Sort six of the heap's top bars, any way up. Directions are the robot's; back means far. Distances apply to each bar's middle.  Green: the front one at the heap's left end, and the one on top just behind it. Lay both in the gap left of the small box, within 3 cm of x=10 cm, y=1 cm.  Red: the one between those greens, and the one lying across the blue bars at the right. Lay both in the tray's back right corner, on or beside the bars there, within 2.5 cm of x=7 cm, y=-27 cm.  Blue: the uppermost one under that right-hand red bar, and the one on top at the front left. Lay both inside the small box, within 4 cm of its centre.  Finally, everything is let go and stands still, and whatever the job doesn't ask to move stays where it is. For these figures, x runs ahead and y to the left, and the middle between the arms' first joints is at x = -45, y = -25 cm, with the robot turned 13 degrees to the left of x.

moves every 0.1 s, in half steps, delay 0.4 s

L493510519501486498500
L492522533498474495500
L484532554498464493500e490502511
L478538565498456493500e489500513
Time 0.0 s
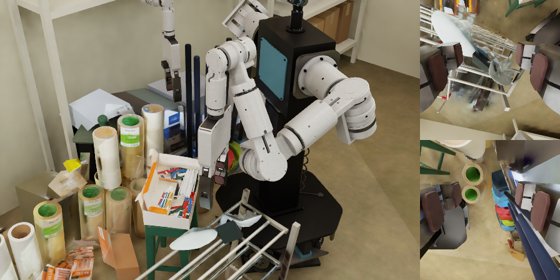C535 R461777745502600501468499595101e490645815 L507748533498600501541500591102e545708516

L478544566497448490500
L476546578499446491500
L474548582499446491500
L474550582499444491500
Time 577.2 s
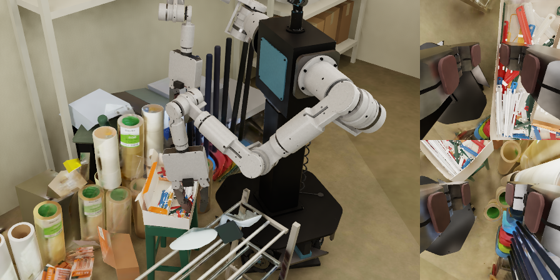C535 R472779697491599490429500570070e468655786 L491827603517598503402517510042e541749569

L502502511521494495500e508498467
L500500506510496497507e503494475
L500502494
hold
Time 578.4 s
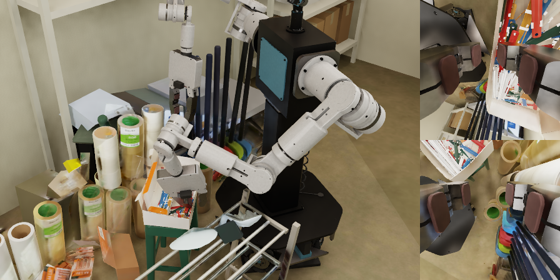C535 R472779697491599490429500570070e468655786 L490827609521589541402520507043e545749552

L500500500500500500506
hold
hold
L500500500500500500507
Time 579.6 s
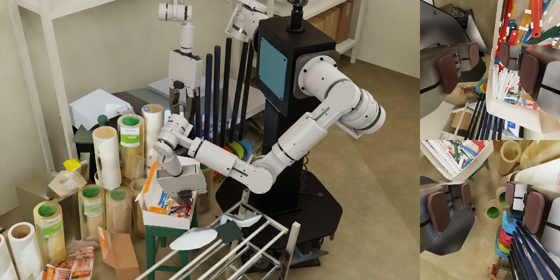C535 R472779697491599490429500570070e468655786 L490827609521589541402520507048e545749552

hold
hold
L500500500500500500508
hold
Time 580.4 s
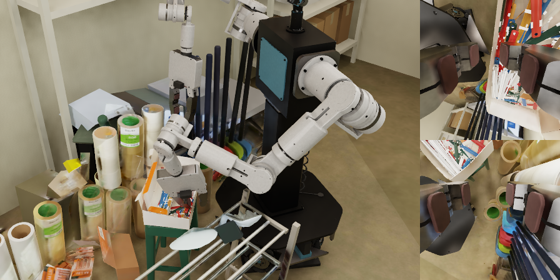C535 R472779697491599490429500570071e468655786 L490827609521589541402520507044e545749552

hold
L500500500500500500507
hold
hold
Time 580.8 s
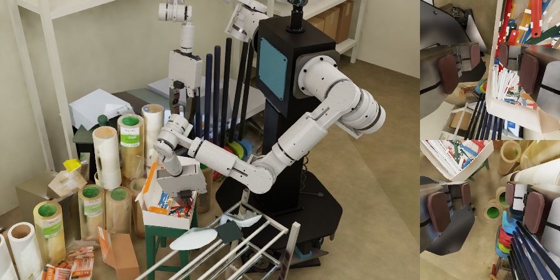C535 R472779697491599490429500570070e468655786 L490827609521589541402520507042e545749552

hold
L500500500500500500509
hold
hold
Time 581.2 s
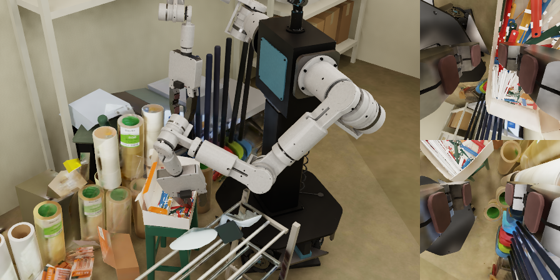C535 R472779697491599490429500570070e468655786 L490827609521589541402520507040e545749552

L500500500500500500506
hold
hold
hold
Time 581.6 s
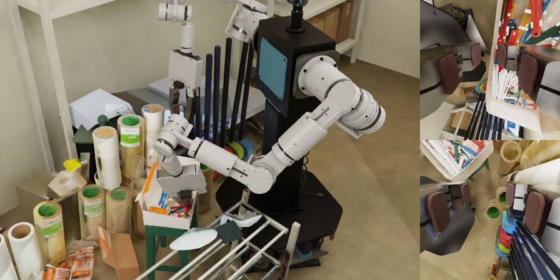C535 R472779697491599490429500570071e468655786 L490827609521589541402520507042e545749552

L500500500500500500508
hold
hold
hold
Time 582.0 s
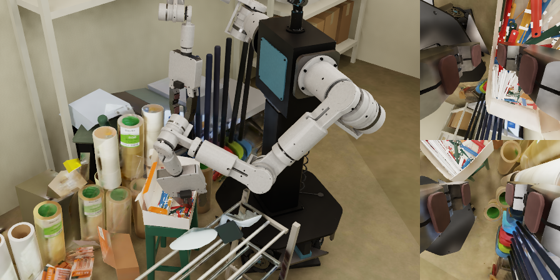C535 R472779697491599490429500570070e468655786 L490827609521589541402520507044e545749552

L501500498500500500507
hold
hold
L500500500500500500508
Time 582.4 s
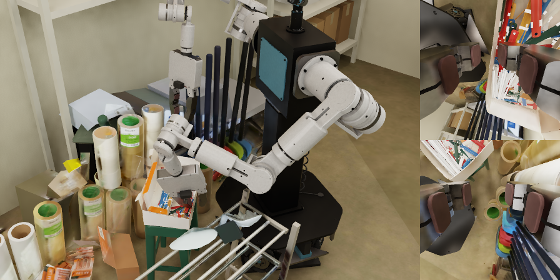C535 R472779697491599490429500570070e468655786 L490827609521589541402520507045e545749552

hold
hold
hold
L500500500500500500507
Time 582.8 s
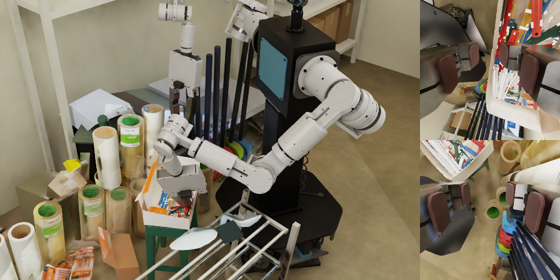C535 R472779697491599490429500570071e468655786 L490827609521589541402520507048e545749552

hold
hold
L500500500500500500508
hold
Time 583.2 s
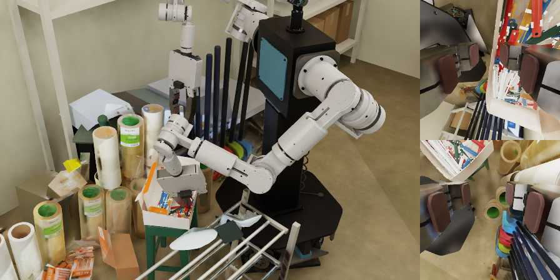C535 R472779697491599490429500570070e468655786 L490827609521589541402520507047e545749552

hold
hold
L500500500500500500507
hold
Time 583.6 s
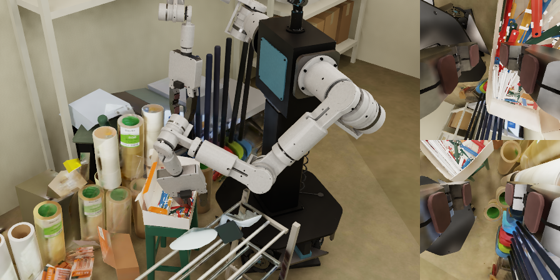C535 R472779697491599490429500570070e468655786 L490827609521589541402520507045e545749552

hold
L500500500500500500506
hold
hold
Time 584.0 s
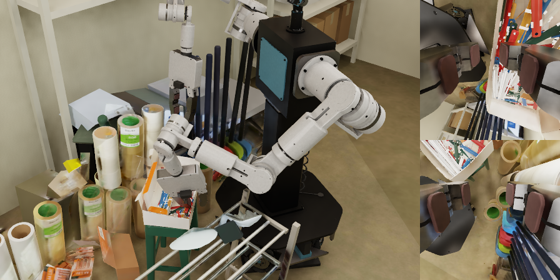C535 R472779697491599490429500570071e468655786 L490827609521589541402520507043e545749552

hold
L500500500500500500509
hold
L500502500
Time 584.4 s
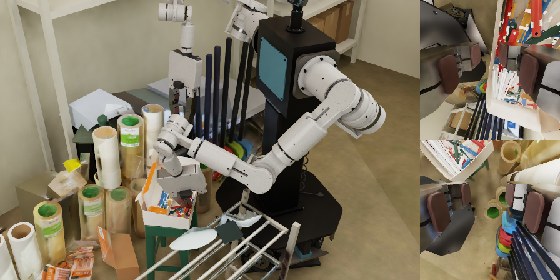C535 R472779697491599490429500570070e468655786 L490827609521589541402520507041e545749552

L502504501
L503504499500500500507
L503504499
L503506499e502496484
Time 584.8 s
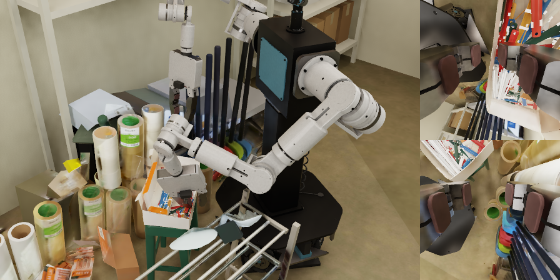C535 R472779697491599490429500570070e468655786 L490827609521589541402520507041e545749552

L503504499500500500506e501494481
L504506495
L503506497
L501504498
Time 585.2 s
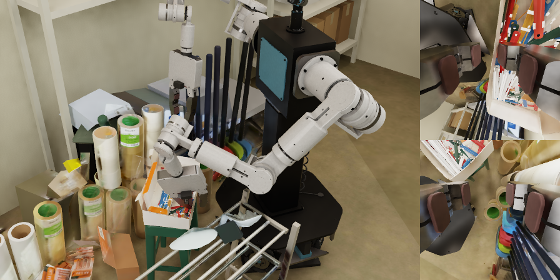C535 R472779697491599490429500570071e468655786 L491828609522588541402521507043e545750552

L501502498500500500508
L500504500
L500504500
Le498492489
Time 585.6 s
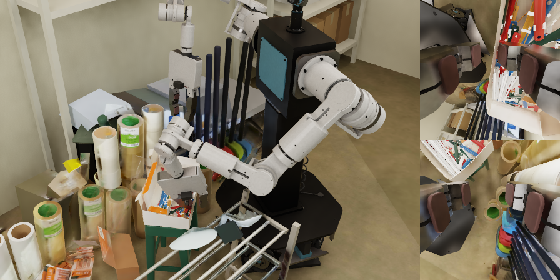C535 R472779697491599490429500570070e468655786 L491829609521589541402520507043e546749550

L500502500500500500508e498492487
L501504496
L501504498
L500504500500500500505
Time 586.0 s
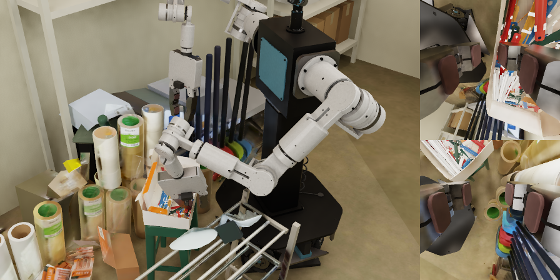C535 R472779697491599490429500570070e468655786 L491829609522589541402520507044e546749550

L500504500
L500504500
L500504500
L502504501
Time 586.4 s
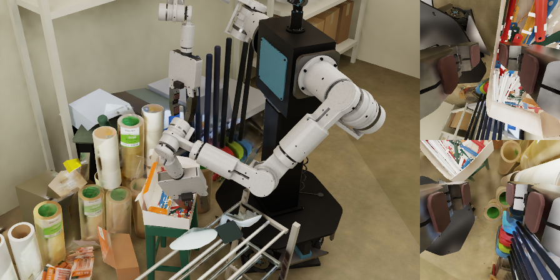C535 R472779697491599490429500570071e468655786 L491830609521589541402520507046e546749548

Le498494493
L500500500
L500500500
L499498502
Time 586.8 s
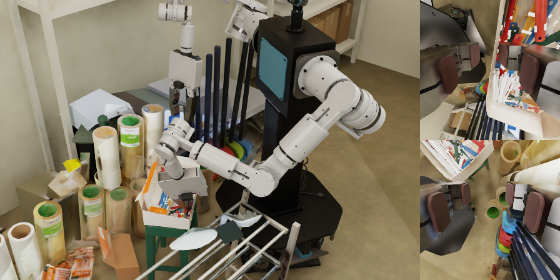C535 R472779697491599490429500570070e468655786 L491830609521589541402520507045e546749548

L500496500
hold
hold
L502500501
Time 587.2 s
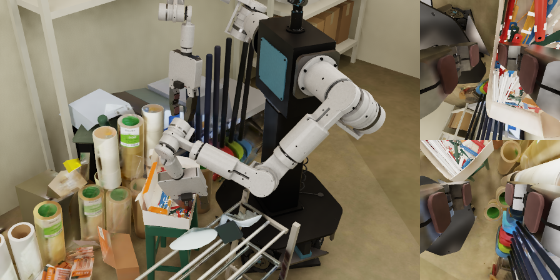C535 R472779697491599490429500570070e468655786 L491830609521589541402520508044e546748547

L503500499
L504500499
L504500499
L504500499
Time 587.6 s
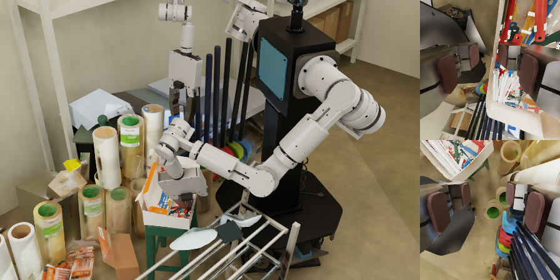C535 R472779697491599490429500570071e468655786 L491830609521589541402520507045e546748547

L504500499
L504502499
L500500500
hold
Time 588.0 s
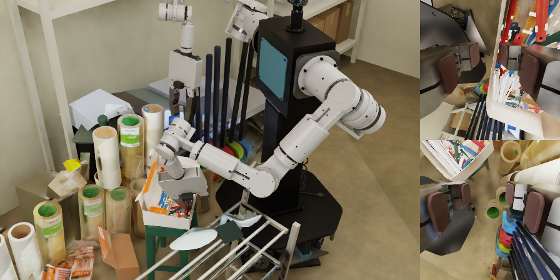C535 R472779697491599490429500570070e468655786 L491830609521589541402520507045e546749547

hold
hold
hold
hold
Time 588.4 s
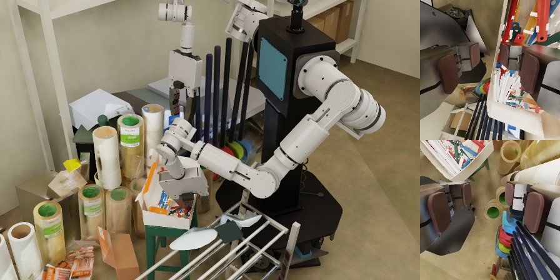C535 R472779697491599490429500570070e468655786 L491830609521589541402520507045e547749547

hold
hold
hold
hold
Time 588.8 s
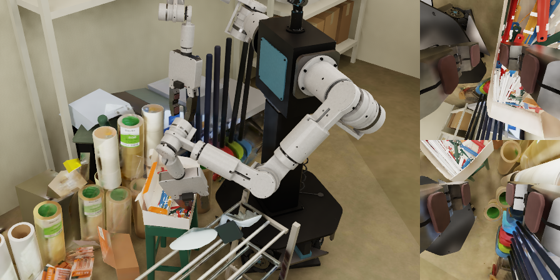C535 R472779697491599490429500570071e468655786 L491830609521589541402520507045e547749547

hold
hold
hold
hold
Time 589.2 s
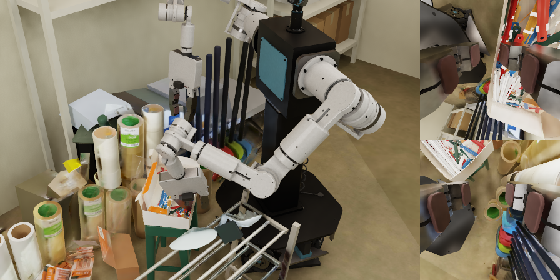C535 R472779697491599490429500570070e468655786 L491830609521589541402520507045e547749547

hold
hold
hold
hold
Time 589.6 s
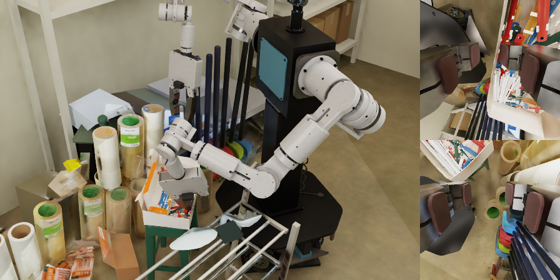C535 R472779697491599490429500570070e468655786 L491830609521589541402520507045e547749547

hold
hold
hold
hold
